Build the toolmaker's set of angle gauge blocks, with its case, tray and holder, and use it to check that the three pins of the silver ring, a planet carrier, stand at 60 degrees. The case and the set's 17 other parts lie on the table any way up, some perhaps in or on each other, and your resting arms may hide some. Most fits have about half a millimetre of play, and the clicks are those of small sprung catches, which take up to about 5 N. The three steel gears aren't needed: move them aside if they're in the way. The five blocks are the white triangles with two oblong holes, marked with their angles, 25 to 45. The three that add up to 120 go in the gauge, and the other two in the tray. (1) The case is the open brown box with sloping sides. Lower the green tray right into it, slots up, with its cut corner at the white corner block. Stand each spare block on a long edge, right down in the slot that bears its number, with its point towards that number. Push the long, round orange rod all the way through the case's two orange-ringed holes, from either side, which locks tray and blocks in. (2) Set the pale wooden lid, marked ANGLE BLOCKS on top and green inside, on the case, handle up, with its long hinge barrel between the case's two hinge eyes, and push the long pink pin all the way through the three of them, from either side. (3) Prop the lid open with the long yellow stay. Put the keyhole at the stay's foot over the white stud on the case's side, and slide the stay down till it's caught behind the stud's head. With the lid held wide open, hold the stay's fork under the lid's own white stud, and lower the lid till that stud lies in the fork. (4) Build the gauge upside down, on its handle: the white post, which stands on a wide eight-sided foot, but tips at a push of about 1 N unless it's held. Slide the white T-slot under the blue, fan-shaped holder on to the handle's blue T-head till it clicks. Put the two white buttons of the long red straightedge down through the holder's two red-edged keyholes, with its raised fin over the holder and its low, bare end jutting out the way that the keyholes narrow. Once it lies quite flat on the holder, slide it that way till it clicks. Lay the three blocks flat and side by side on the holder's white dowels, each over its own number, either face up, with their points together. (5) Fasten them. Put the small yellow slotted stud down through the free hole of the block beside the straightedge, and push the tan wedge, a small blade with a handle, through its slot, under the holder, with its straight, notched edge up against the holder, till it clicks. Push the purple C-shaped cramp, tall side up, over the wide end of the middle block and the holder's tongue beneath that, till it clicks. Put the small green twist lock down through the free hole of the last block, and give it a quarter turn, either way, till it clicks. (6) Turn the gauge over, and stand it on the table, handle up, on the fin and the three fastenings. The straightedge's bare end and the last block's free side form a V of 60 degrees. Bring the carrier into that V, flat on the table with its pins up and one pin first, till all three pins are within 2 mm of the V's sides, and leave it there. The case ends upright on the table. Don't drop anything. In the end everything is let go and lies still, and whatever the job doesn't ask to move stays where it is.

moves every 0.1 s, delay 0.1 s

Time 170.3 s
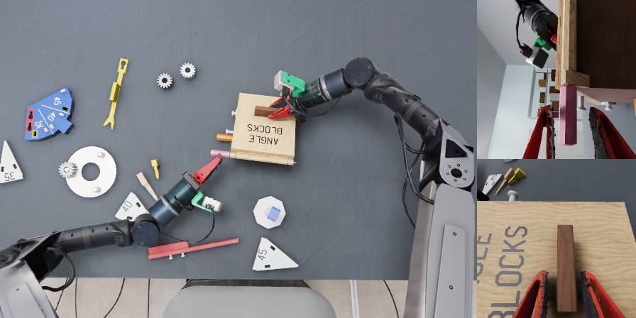C584 R520729308421557480510545588023 L487722280573500569501600499027

L502499504
L503499503
L503498503
L503499503
L502499502
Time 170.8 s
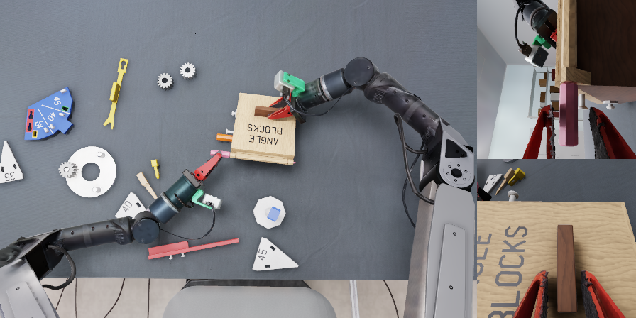C584 R520729308421557480510545588023 L487722281573500569500600500027

L503499502
L503499502
L503499503501501501500
L503499503
L502498503
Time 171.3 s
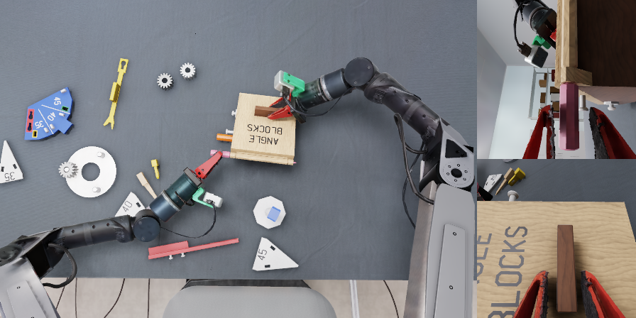C584 R520729308421557480510545588023 L488722282573500568500600500027

L502498502
L502499501500500500472
L502500500500500500472
L502500500500500500487
L502500500500500500487
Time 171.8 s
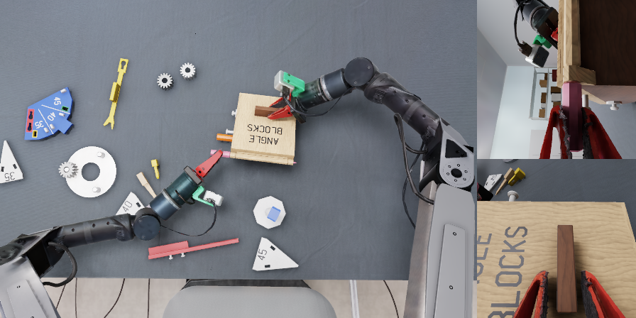C584 R520729308421557480510545588023 L488722283573500568500600500014

L501500500500500500487
L502500500
L502500500
L503500500
L503500500
L503500500
L502500499
hold
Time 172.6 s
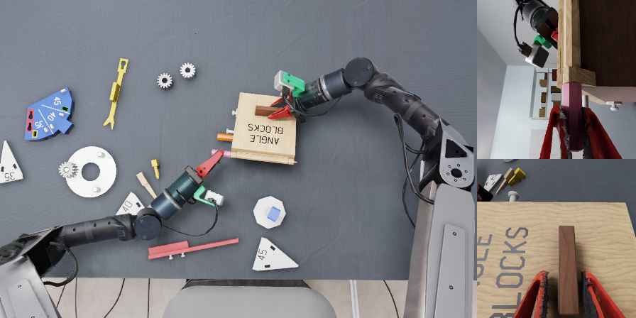C584 R520729308421557480510545588023 L488722283573500569500600500014

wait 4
L501500500500500500523
L501500500500500500523
L501499499500500500517
L497500500
L496500501
L497500501
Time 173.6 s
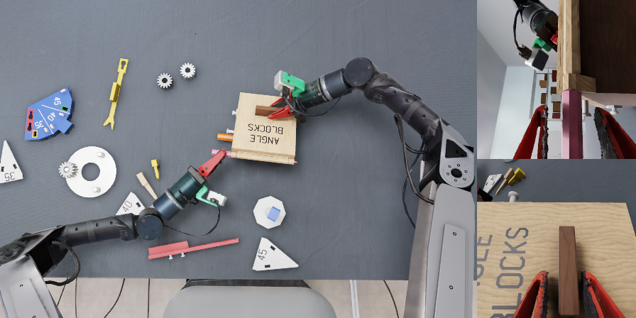C584 R520729308421557480510545588023 L490722283573500568500600500035

L498500500
L495500497
L493500495
L494499494
L495500494
L495500494
L494500495
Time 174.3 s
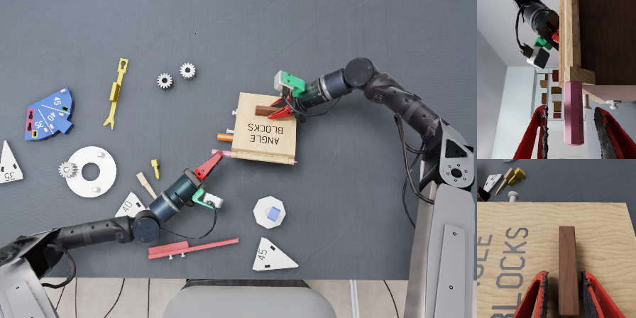C584 R520729308421557480510545588023 L487721281573500568499600501035

L495500495
L495500495
L496500496
L496500496
L497500496
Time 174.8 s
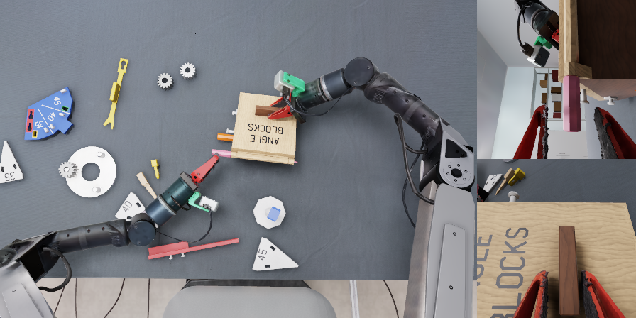C584 R520729308421557480510545588023 L485721279573500568499600501035

L497500496
L497500497
L497500498
L497500498
L497500497
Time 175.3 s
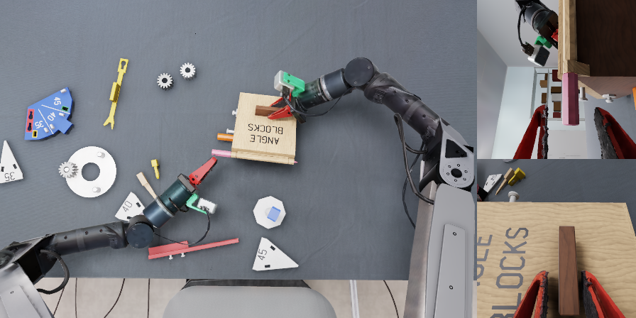C584 R520729308421557480510545588023 L484722278573500568499600501035

L498499497
L498499497
L498499497
L497500497
L497500498
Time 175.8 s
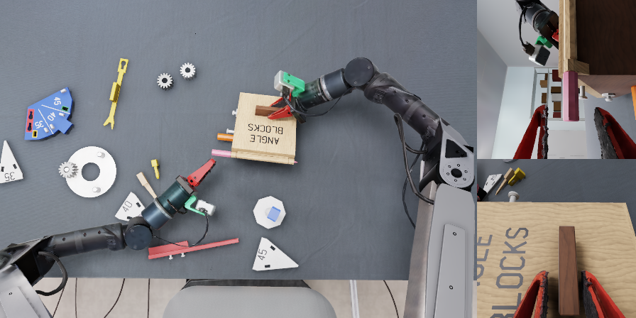C584 R520729308421557480510545588023 L483722277573500568499600501035

L498500498
L498499497
L498499497
L499500498
hold
